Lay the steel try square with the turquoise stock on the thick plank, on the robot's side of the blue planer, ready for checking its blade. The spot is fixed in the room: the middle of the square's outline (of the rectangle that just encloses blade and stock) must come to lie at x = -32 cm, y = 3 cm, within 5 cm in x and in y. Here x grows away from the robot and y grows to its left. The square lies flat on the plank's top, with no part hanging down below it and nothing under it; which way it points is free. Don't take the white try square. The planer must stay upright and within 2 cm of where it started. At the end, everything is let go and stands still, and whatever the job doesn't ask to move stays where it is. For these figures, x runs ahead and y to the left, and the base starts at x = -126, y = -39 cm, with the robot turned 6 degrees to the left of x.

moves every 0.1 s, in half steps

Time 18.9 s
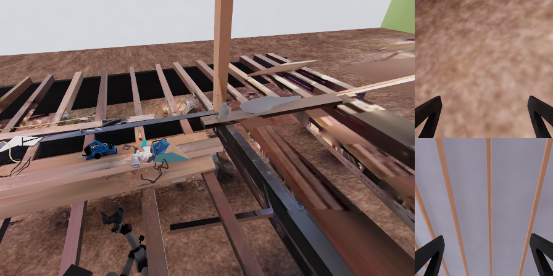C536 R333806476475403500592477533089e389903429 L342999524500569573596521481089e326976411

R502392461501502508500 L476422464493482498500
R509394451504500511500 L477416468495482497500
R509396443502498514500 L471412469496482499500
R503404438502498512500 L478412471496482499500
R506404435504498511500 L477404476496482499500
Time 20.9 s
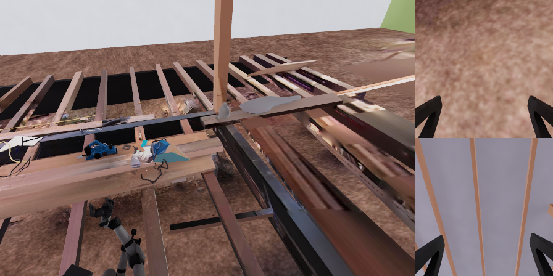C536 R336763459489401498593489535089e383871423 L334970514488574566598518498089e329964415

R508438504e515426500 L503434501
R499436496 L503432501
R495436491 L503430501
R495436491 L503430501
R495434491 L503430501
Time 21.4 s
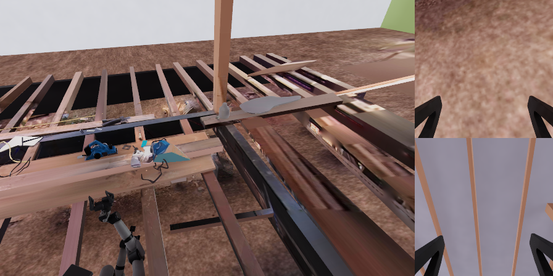C536 R338751461489401500594490533089e385857424 L334958514488574566598518498089e329951415

R495434491 L503430501
R494436489 L503432501
R495436491 L503432501
R498436494 L503432501
R498436494 L502434499
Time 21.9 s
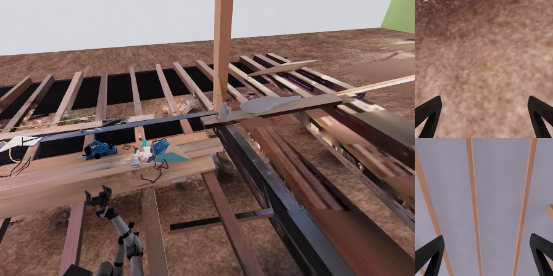C536 R338739461489401500594489533089e385845424 L334945514487574567598518498089e329939415

R496436493 L502434499
R496436493 L502434499
R496436493 L502436499
R497436490 L502436499
R498436492 L502434499
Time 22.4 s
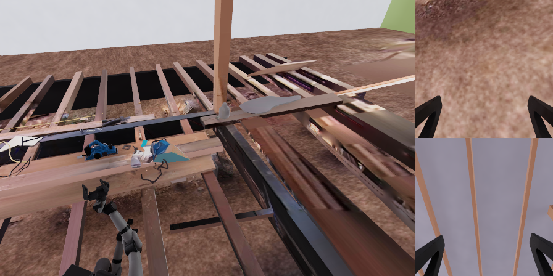C536 R337726461489401499594489533089e385832423 L334933514487574567598518498089e329926415

R496436495 L502434499
R496436495 L502434499
R498436492 L502436499
R498436494 L502434499
R499436496 L502436499
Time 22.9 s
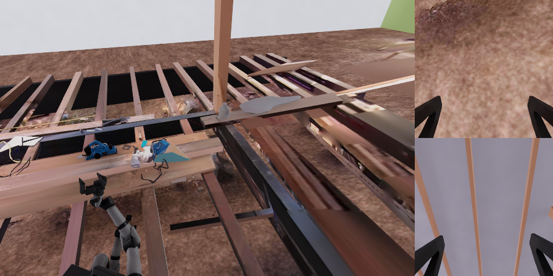C536 R337714461489401499594489534089e384820423 L334920514487574567598518498089e329914415

R497436497 L502436499
R496436495 L502434499
R498436494 L503434501
R498436494 L503436501
R498436494 L502436499
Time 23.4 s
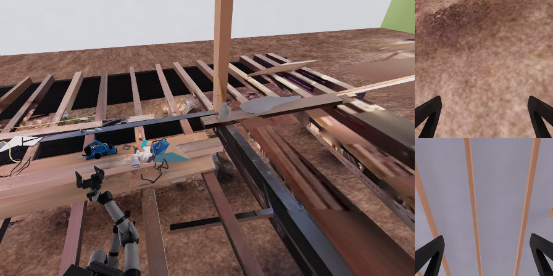C536 R337701461489401499594489534089e384807423 L334907515487573567598518498089e329901415

R496436495 L502436499
R497436497 L502436499
R498436494 L502436499
R498436494 L502436499
R498436494 L502438499
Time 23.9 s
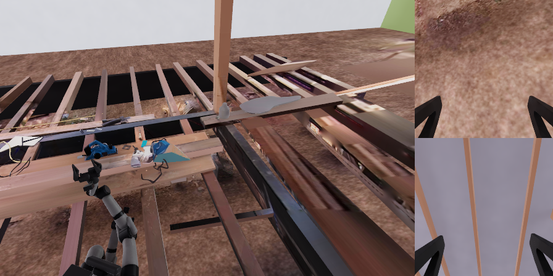C536 R337689461489401499594489534089e384795423 L334895515487573567598518498089e329888415

R497438497 L502436499
R497438497 L500436500
R499436496 L500436500
R498436494 L500436500
R498436494 L500436500
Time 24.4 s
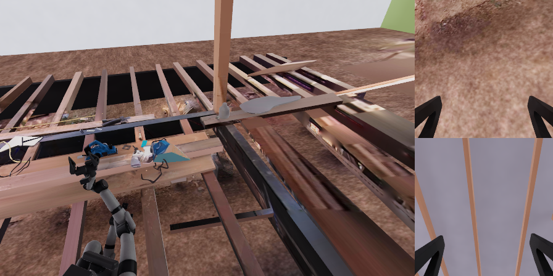C536 R337676461489401499594489534089e384782423 L334882515487573567598518498089e329876415

R496436495 L500436500
R497436497 L500436500
R496436495 L500438500
R498436494 L500436500
R498436494 L500436500
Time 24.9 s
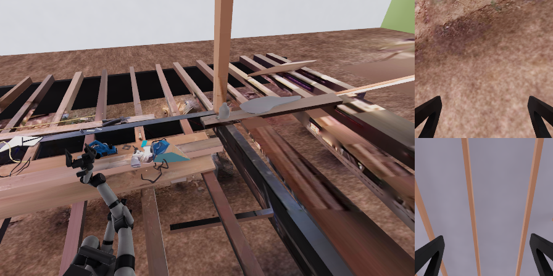C536 R337664461489401499594490534089e384770423 L334870515487573567598518498089e329863415

R496436495 L499436498
R496438495 L499436498
R496436495 L499436498
R496456495 L499456498
R496476495 L499476498
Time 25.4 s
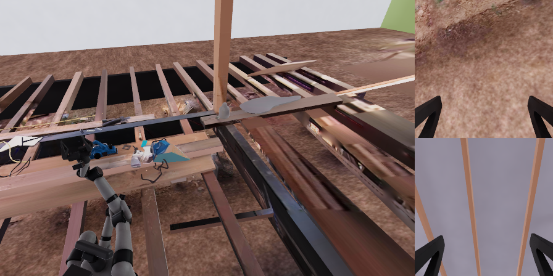C536 R337652460489401499593489534089e384759423 L334859515487574566598518498089e329852416

R499492496 L499492498
L502500499
hold
hold
hold
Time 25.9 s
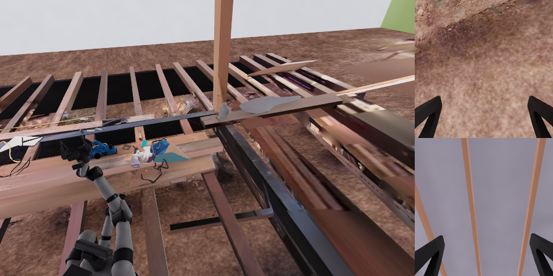C536 R337652460489401498593489534089e385758424 L335858515487574566598518498089e329850415

hold
hold
R523488518497504499500 L499470498
R545480536496510499500 L499446496
R557472547494512502500 L499434496
R560460550495512504500 L499442496
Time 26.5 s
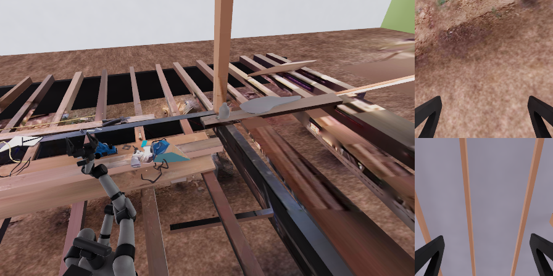C536 R344650466489401501595490529089e389757427 L335851515487573567598518498089e329845415

R547450542496510501500 L499454496
R545440536496510499500 L499462496
R533454525497508499500 L499474498
R540464531496510499500e509470501 L499472498e497476499
R543470535496510499500 L497468499
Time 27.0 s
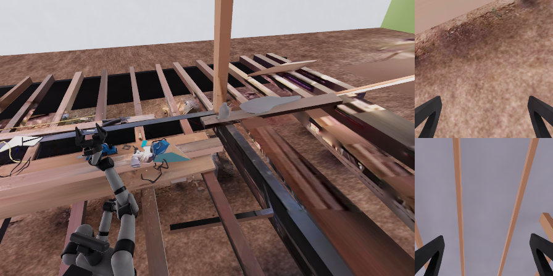C536 R353641473490401506597492522089e393749428 L335844514487574566598518498089e329836415

R545472536496510499500 L498466501
R556474543494512500500 L498462501
R560478544493514498500 L498458501
R551478536495512497500 L498460501
R553476535495510497500 L498460501
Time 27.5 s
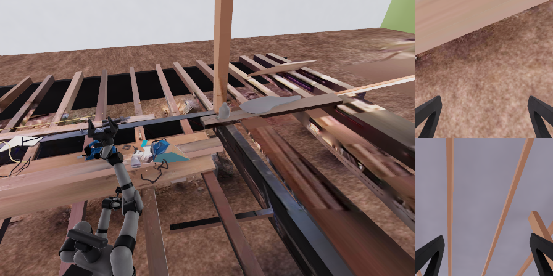C536 R367637482491401511599492513089e400745430 L335837514487574566598518498089e329829415

R557476539493512498500e517482507 L497458499
R551478536493510498500e508484504 L497458499
R558478538494510500500 L498458501
R558478536494512500500 L498458501e498464501
R552478530496512499500 L498462501
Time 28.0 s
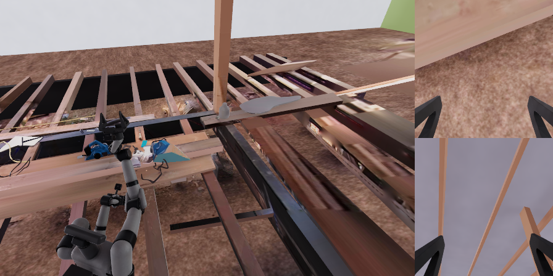C536 R379633491492402517600492504089e404742431 L335829514487574566598518498089e329822415

R558480532494512500500 L498460501
R561482533492512496500e516484503 L498458501e497462499
R555484528495512497500e509488503 L497464499
R560486531494510500500 L498462501
R555488533491510497500 L500458500
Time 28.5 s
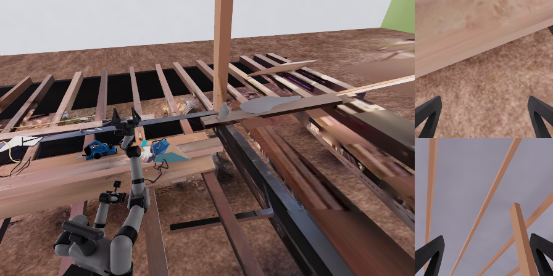C536 R393631498493403523600492495089e408739432 L335822514487574566598518498089e329815415

R547484527493510498500 L497460499
R557484528493512498500 L499458498
R562488530492512496500 L498456501
R551486521494510496500e507486502 L500460500
R556490524491512499500e504486501 L498460501
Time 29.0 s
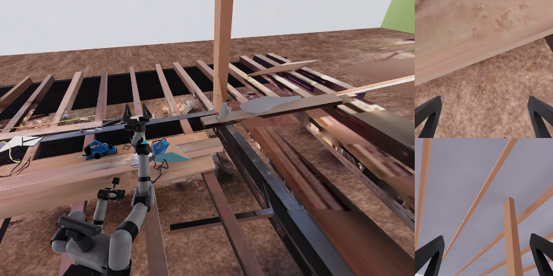C536 R407629504494405530598489485089e414736432 L335814514487574566598518498089e329806415

R560492525491512499500 L500458500
R542490520492508496500 L498462501
R551488521492510496500 L498460501
R563492526491512499500 L497458499
R560494523491512499500e508480499 L497462499
